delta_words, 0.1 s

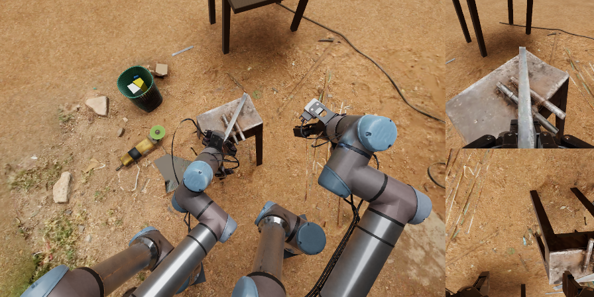R 294 722 324, -11 88 46, -96 2 -28, 88. L 7 852 322, 26 72 65, 93 0 -37, 20. Camera 930, 0 95 32, 100 0 0

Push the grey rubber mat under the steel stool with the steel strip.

L left 1 down 2 tipaway 0 close 20
